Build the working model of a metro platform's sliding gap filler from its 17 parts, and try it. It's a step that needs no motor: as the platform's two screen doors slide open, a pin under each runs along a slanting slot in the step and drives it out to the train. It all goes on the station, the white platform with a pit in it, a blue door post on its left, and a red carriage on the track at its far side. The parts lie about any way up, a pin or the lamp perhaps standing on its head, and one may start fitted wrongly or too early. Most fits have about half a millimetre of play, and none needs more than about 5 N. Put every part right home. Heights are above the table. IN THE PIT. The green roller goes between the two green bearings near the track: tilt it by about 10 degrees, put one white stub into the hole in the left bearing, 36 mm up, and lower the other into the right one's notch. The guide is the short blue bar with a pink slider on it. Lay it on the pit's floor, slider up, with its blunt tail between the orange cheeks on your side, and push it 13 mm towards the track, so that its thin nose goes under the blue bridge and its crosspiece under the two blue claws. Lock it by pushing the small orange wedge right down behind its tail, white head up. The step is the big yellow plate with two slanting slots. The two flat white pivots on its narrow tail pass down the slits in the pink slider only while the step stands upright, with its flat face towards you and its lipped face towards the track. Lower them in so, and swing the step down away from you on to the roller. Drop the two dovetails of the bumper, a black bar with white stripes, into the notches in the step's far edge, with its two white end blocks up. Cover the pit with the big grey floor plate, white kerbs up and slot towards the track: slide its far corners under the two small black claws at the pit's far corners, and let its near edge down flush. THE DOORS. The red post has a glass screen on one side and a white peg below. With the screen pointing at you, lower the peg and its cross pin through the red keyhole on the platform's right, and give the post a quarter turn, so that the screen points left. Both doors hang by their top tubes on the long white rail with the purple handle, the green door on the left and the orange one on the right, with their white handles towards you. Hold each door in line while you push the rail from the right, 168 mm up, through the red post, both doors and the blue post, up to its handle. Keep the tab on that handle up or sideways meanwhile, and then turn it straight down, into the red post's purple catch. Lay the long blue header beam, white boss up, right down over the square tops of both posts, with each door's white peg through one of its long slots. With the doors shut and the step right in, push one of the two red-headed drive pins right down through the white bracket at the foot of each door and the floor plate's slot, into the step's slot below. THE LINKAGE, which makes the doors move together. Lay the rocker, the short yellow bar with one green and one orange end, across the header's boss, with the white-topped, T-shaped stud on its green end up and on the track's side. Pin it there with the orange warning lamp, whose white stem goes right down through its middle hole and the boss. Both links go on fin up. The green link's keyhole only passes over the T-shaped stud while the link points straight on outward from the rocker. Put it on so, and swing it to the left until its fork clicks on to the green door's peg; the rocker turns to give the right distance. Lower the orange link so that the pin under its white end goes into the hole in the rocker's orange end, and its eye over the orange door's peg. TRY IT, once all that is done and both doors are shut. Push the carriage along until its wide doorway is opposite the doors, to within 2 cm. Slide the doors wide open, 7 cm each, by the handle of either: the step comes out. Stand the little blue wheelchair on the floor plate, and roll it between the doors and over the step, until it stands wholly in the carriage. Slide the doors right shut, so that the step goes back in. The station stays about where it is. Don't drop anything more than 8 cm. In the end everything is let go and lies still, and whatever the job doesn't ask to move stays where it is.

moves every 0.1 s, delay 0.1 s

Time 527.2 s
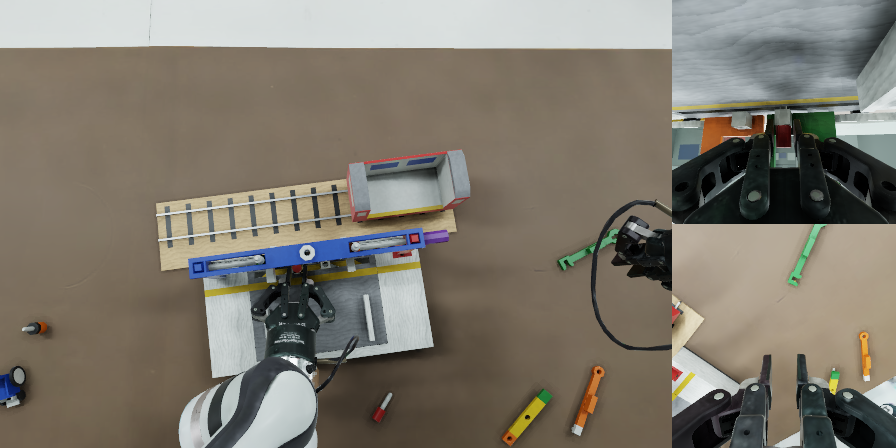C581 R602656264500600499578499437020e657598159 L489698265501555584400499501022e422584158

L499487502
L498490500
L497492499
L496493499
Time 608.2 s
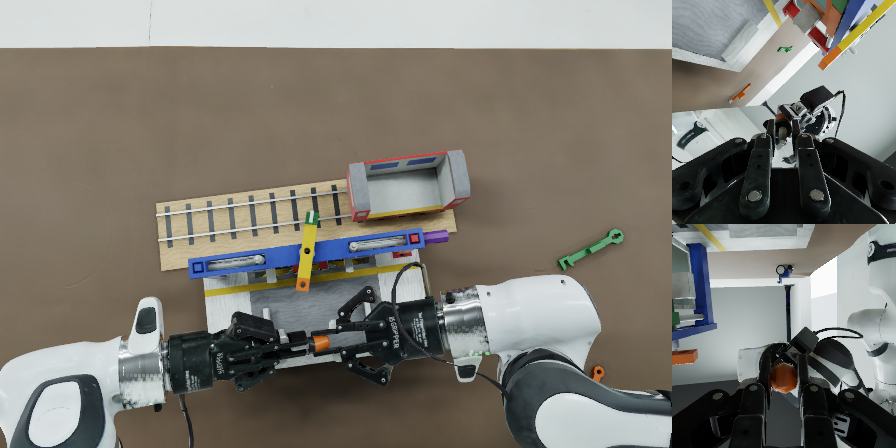C581 R497667236405526484515496401022e661635198 L495664237596526514508432572019e399581135

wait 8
L489496498
L479493497
L458488494500500502500
L439483490500501503500
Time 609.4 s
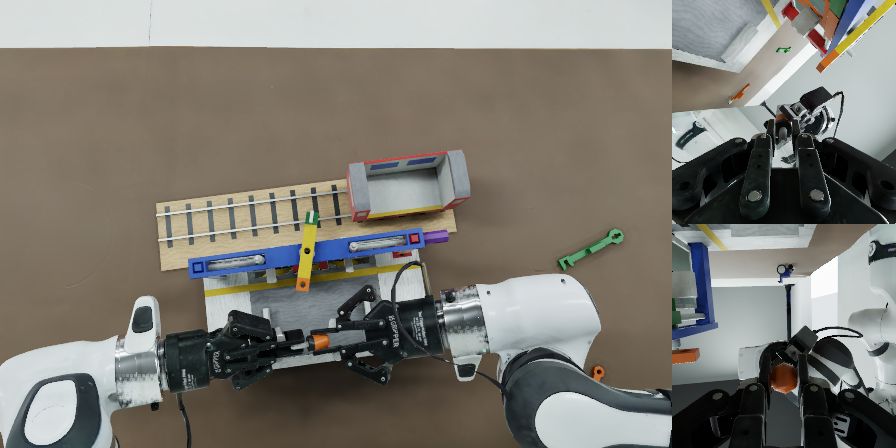C581 R497667236405526484515496401022e661635198 L493664238596525514507432573019e398581134

R500499504508498499490 L426481490498500513500
R499498507517496498490 L421482492497500521500
R498495513532491495490 L424484495496499529500
R497493517544488492490 L428486499496498533500
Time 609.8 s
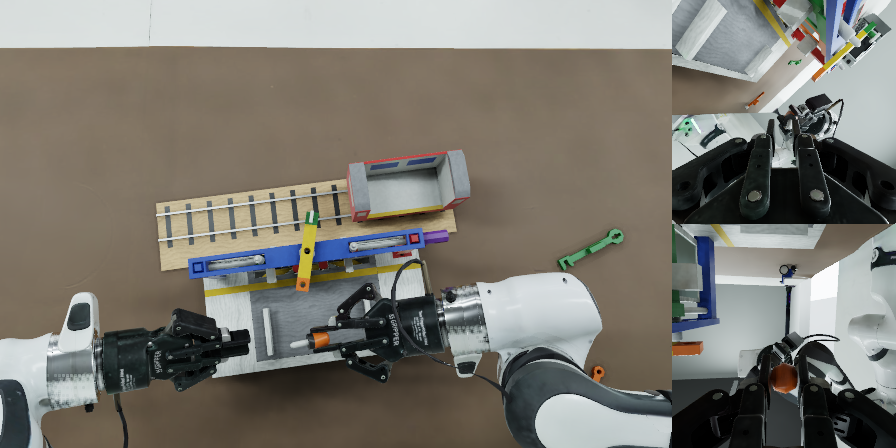C581 R497666238405528485518510402022e660634198 L470662237590541512520435574019e394583124

R497493520552485489490 L430488504495498536500
R497495522556483486490 L431490509495498537500
R497498523557481483490 L430492512495498538500
R498499524557480482490 L429493514495498538500
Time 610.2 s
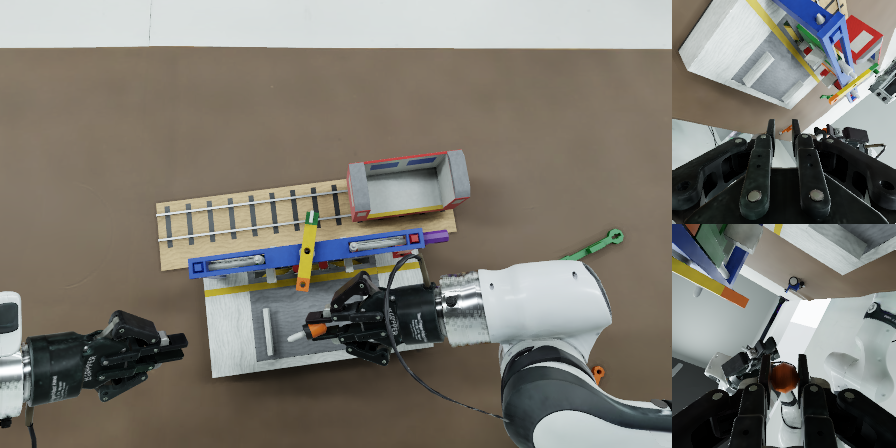C581 R496661244408537488533556424022e657630199 L449660237571570509541449576019e396585115

R498499526557478481490 L428493515495498539500
R498498526556476480490e468452491 L428493516495497539500
R498497526555474480490e468457493 L428493518495497539500
R498496526554472479490 L428494520494497539500
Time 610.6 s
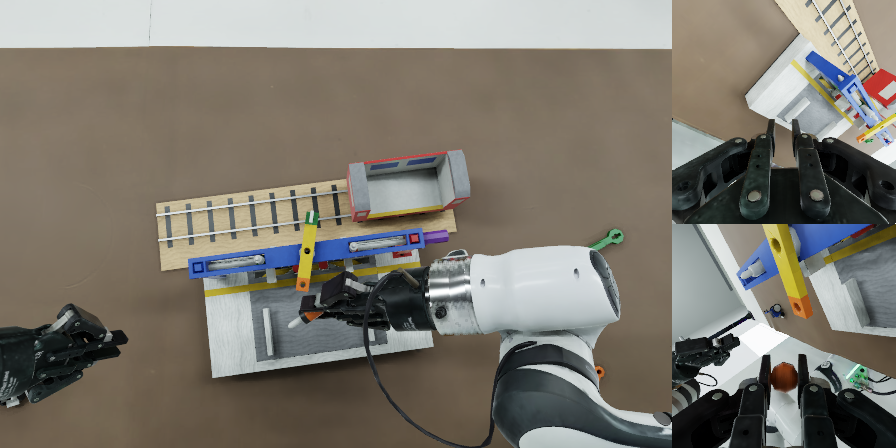C581 R495659249415551492551580468022e652624199 L431658237545589506554467577019e400585114

R498495526552470479490 L435494520495497535500
R498493526551469478490 L441493520495497532500
R498492527549467478490 L454493518496497525500
R498490526547465477490 L464493516497497520500
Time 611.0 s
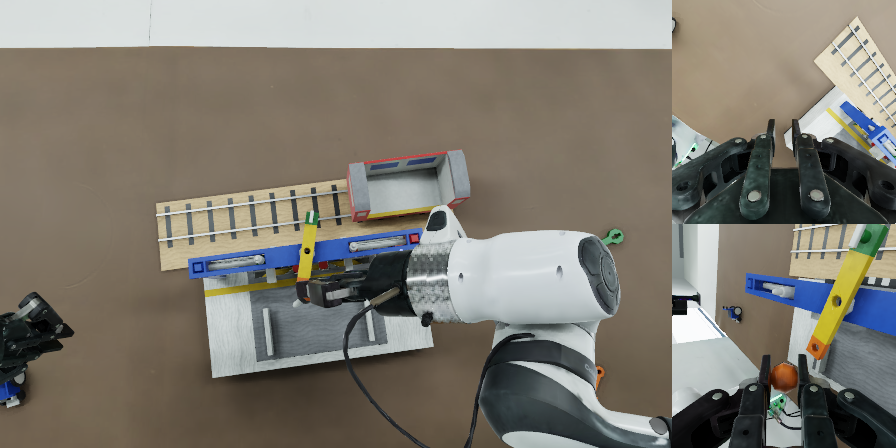C581 R494657257426568499563569535022e645619200 L412658240512599501561492579019e405583119

R499489526545463477490 L477493514499497513500
R499486526544462476490 L484493512500498509500
R499485524540463477490 L489493510501498507500
R499485522536465478490 L490493509501498506500
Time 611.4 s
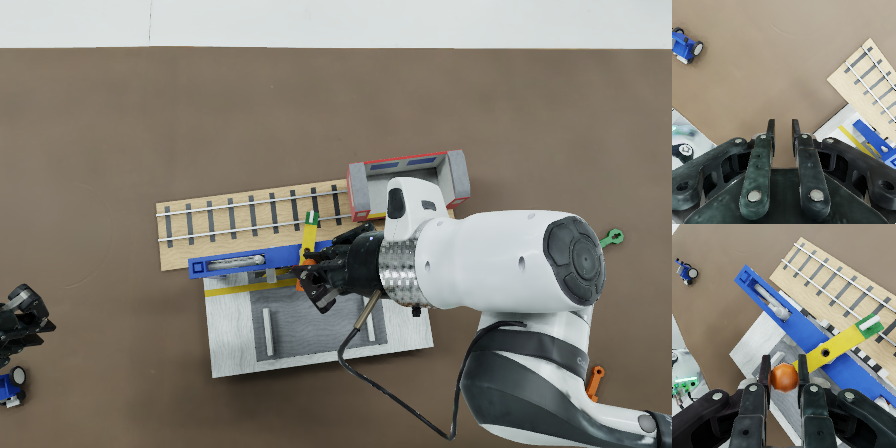C581 R493655264439579504548533581022e637618203 L408658241505600499562498579019e406582122

R500490518529473481490 L491493509501498506500
R501496515523479484490 L491493509501498506500
R502506510516488488490 L493493509501498505500
R503514507511494491490 L496496507500498503500
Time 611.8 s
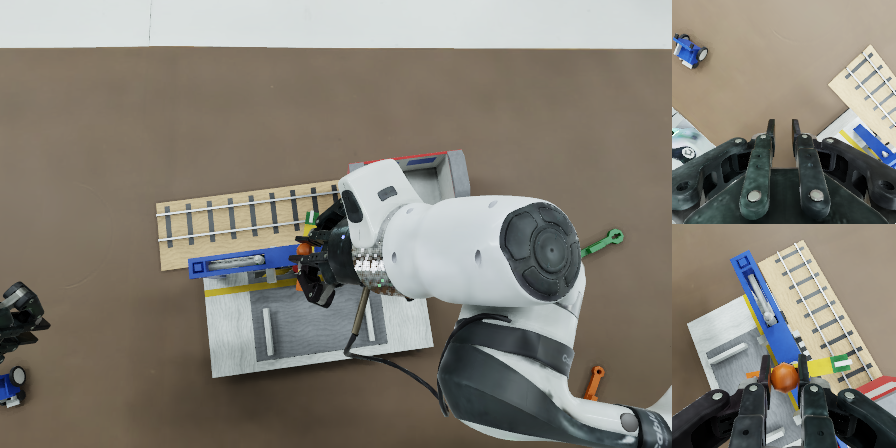C581 R491655268447584508527508596022e631617205 L407657242501600500561499579019e406582122

R504511505507498493490 L498499504
R504505503506500494490
R503499501505501495490
R502495500505501496490
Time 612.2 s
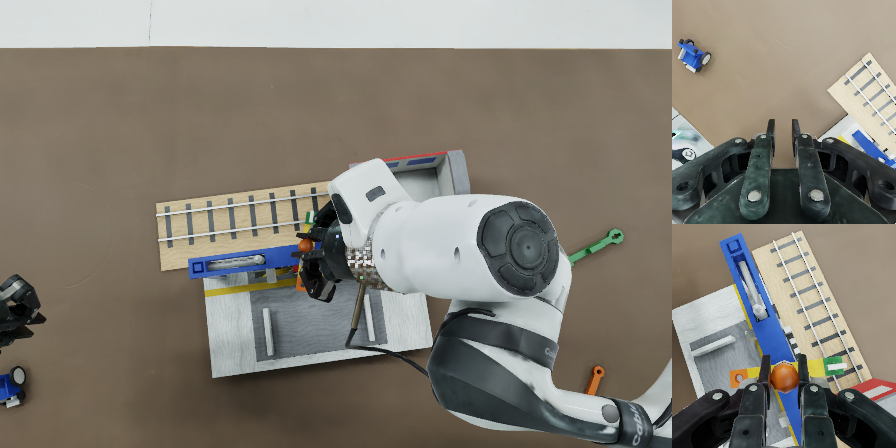C581 R492659269449586508525505597022e630617206 L406657244500600500560500580019e407582124

R502495499505501496490
R502495499505501496490 L500499498
R502495499504501496490 L500499498
R502496499504501497490 L501499498
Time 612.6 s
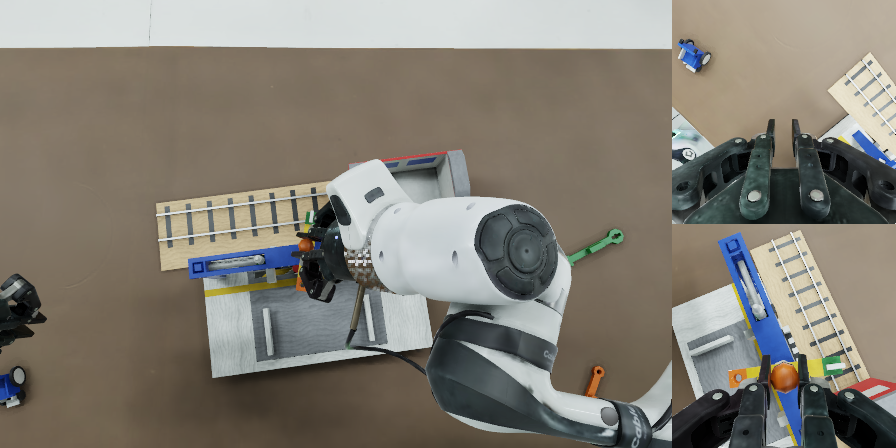C581 R492658269450586510524503597022e629616205 L406657244500600499560501580019e407582124

R502497500503501498490 L501499499
R502500500 L500499499
R503501501 L501499499
R502502501 L501499499
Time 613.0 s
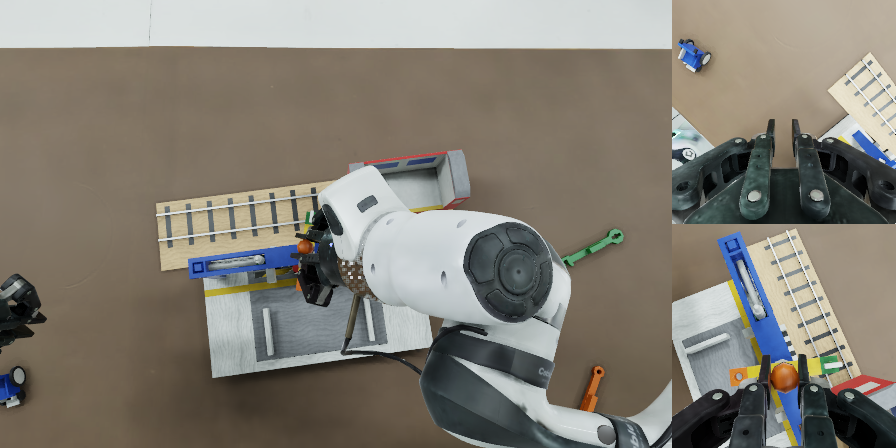C581 R492657269453587513524499597022e628613204 L406657244500600499560501580019e407582124

R502502500 L501499498
hold
R500500498
R499499497
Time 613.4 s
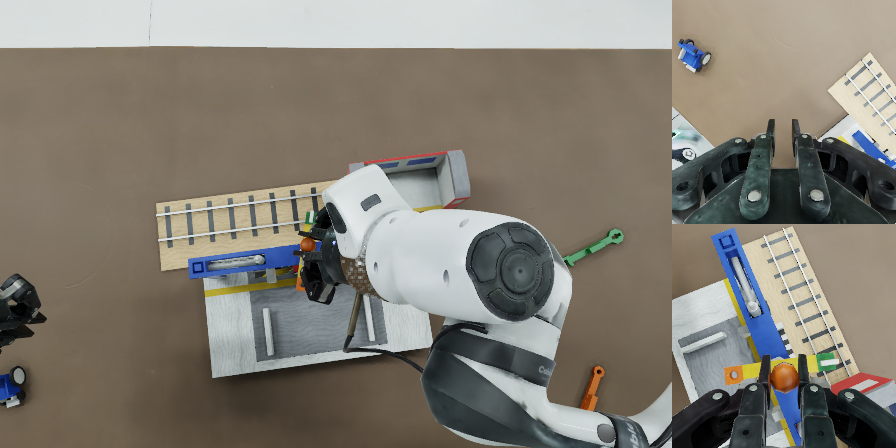C581 R493658270453587514526499597022e628613203 L406657244500600499560501580019e407582124

R498498497
R498498497
R498498498
R498498498
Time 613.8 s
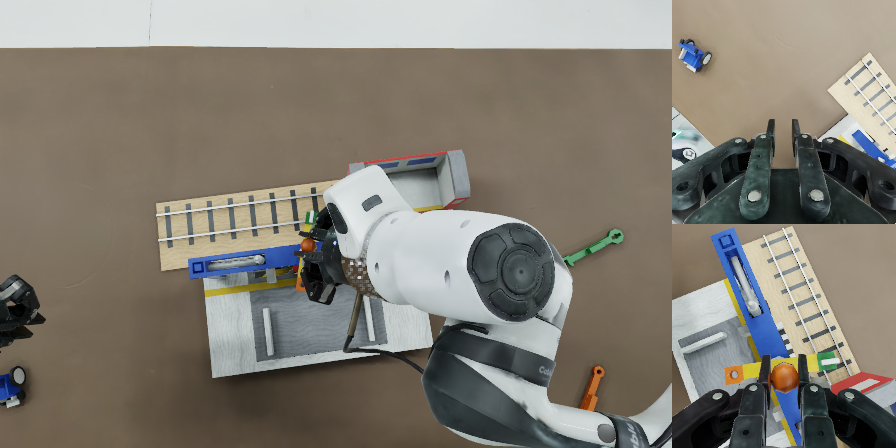C581 R493658270453587514526499597022e629613203 L406656243500600500560500580019e407582124

R499498498
R499499498
hold
hold
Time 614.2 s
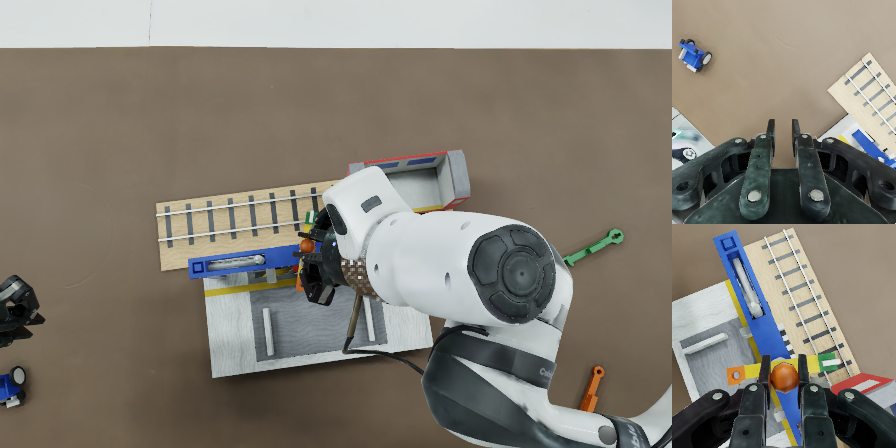C581 R493658269452587514526499597022e629613203 L406656243500600500560500580019e407582124

hold
R499502499
R498504499500500500490
R498504499
R498503499
R498502500
R499502501
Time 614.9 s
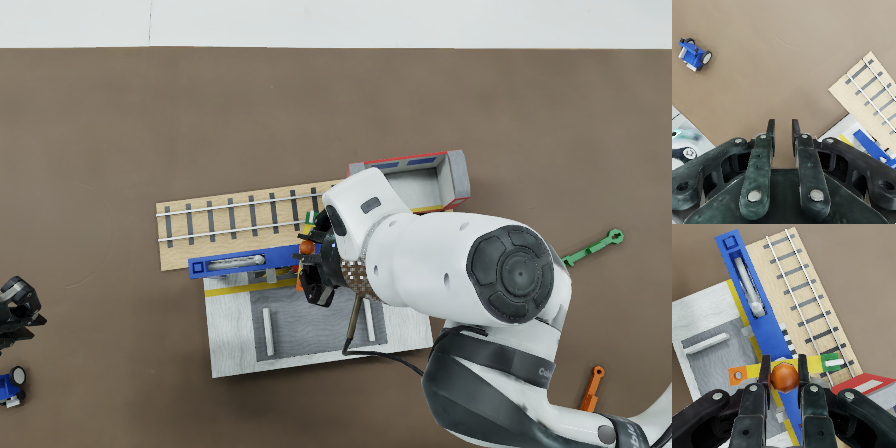C581 R492658269452587513526500597022e629613203 L406657243500600499560501580019e407582124

R499502501
R499501501
R499501502
R499501502
R499501502
R499501502
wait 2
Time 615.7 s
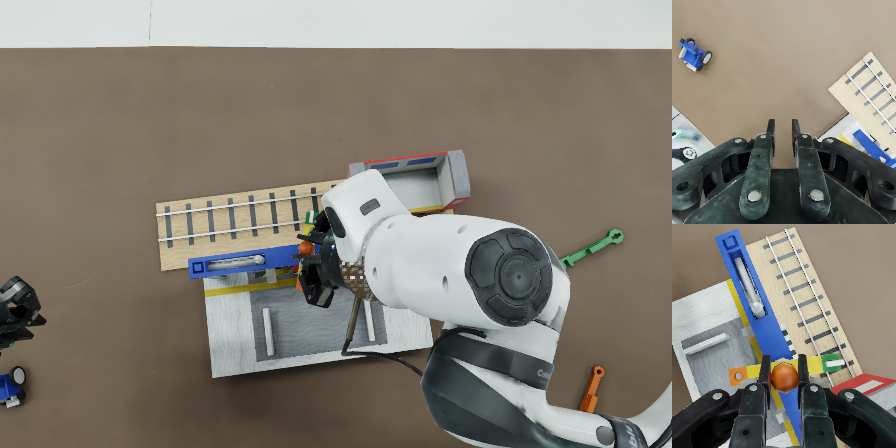C581 R492658269452587514526499597022e629613203 L406656243500600499560501580019e407582123

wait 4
R498500498
R498501497
R498501498
R499501498
hold
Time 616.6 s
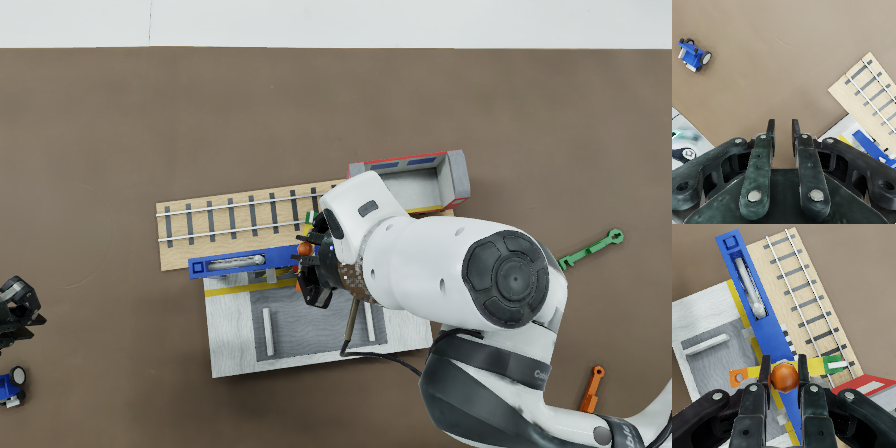C581 R492659268452587514526499597022e629613203 L406656243500600500560500580019e407582123

hold
R500501500
R501502500
R501503500
R501504500
R500504500
R500504500
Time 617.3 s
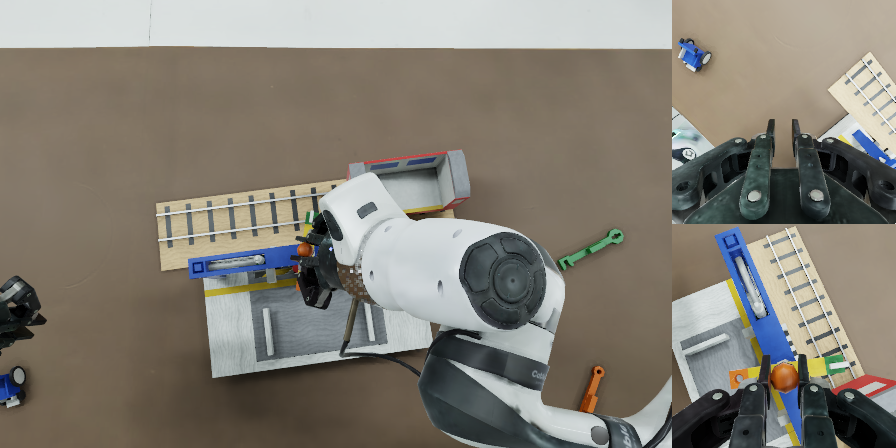C581 R492660268452587514526499597022e629613204 L406656243500600500560500580019e407582123

R500504499
R500504499
R500503499
hold
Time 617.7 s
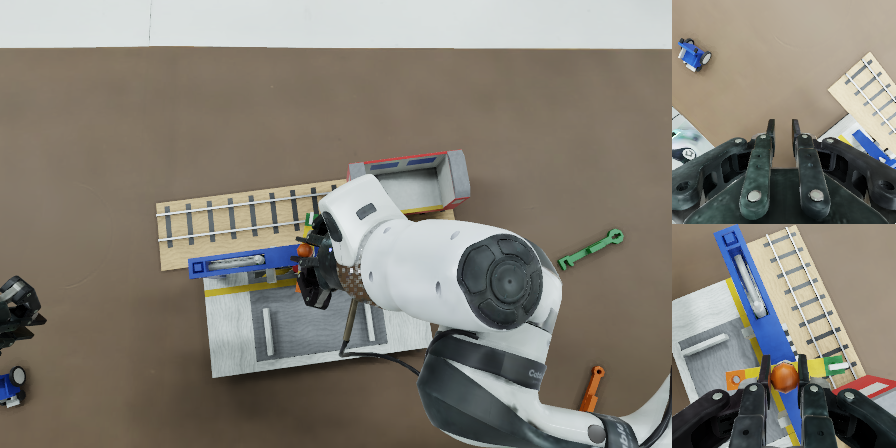C581 R492661268452587514526499597022e629614204 L406656243500600500560500580019e407582123

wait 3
R501501500
R501503500
R501504500
R501505501
R501505501
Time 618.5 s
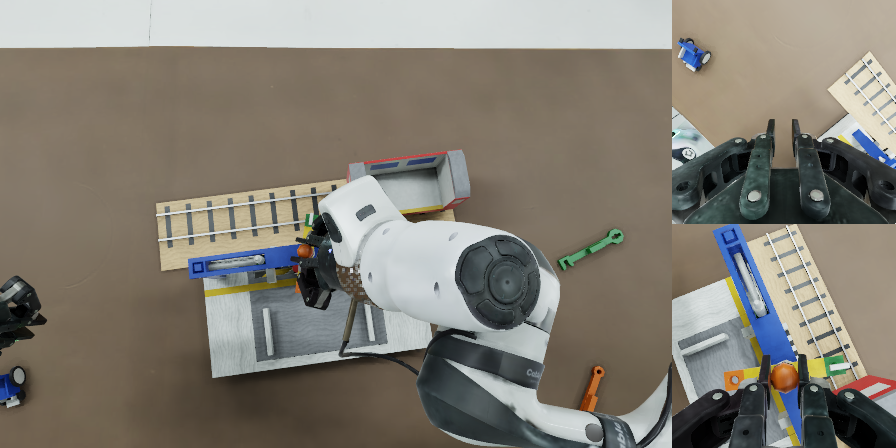C581 R492662268452587514526499597022e629614204 L406656243500600500560500580019e407582123

R500506500
R500507500
R500508500
R501509499
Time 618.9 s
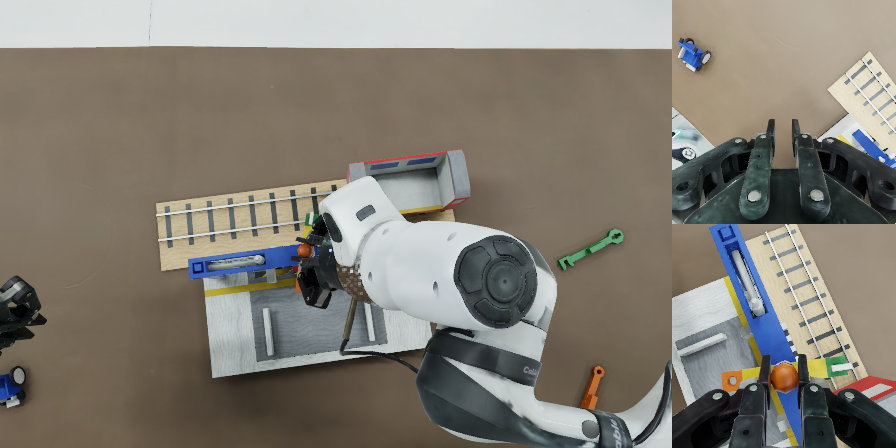C581 R492664268452587514526499597022e629614204 L406656243500600500560500580019e407582123

R501508499
R501506499
R501503499
R501502499
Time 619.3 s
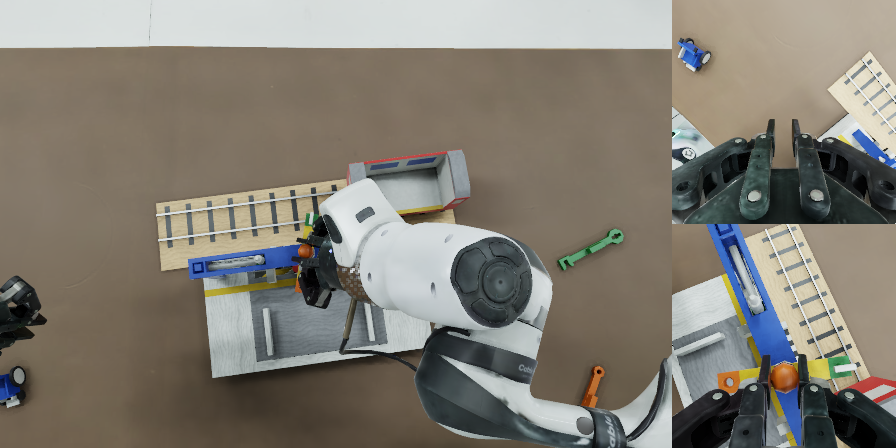C581 R492665268452587514526499597022e629615204 L406656243500600500560500580019e407582123

R501501499
hold
R500501500
R500500500
R500500500500500500514
R500500500500500500510
R500500500500500500510
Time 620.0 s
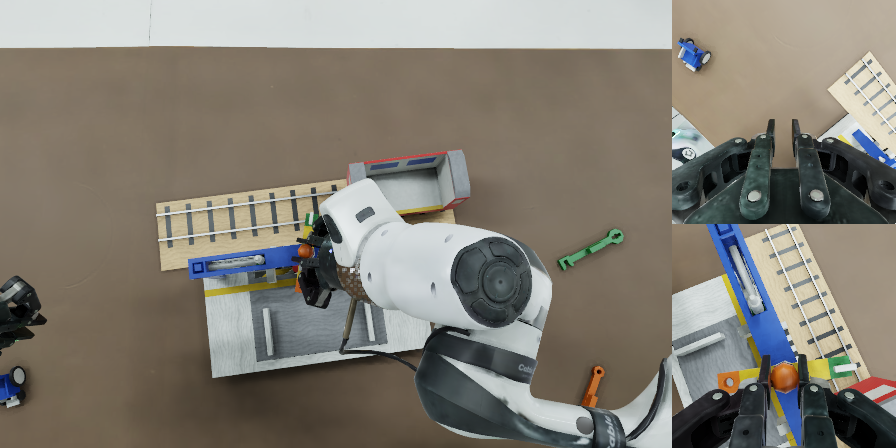C581 R492666268452587514526499597025e629615204 L406656243500600500560500580019e407582123

hold
hold
R500499502
R500499502
R500499502
R500499502
R500499502
R500499502
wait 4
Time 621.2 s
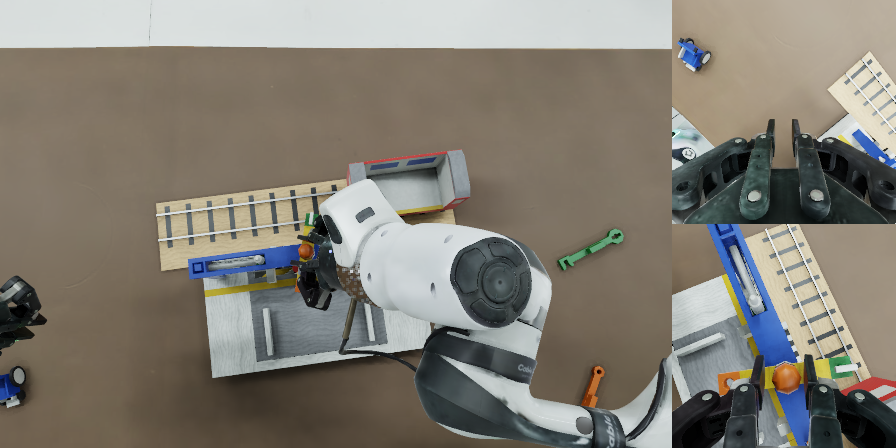C581 R492666268452587514526499597032e629615204 L406656243500600500560500580019e407582123

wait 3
R505491498
R509481497
R519469495498501500500
R529460493497502500500
R546474493490510502500
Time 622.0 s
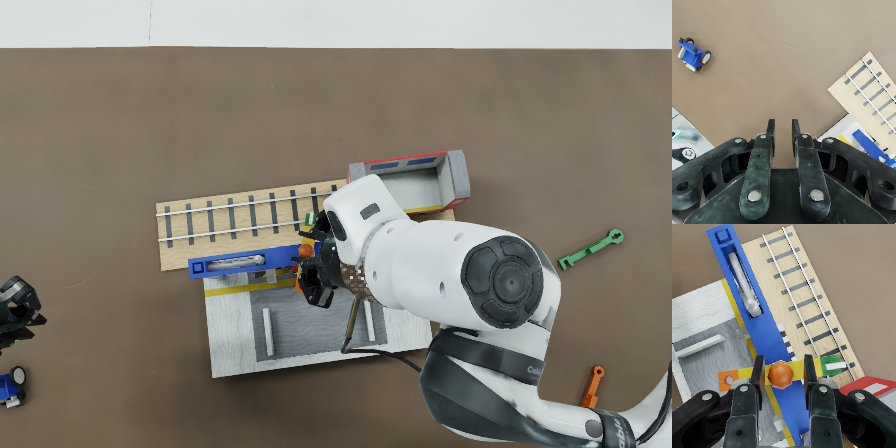C581 R493661269451586515527498596032e631614203 L406656243500600500560500580019e407582123

R559492494483516504500
R572512495476523505508
R579525492472526507508
R580528489470528508508
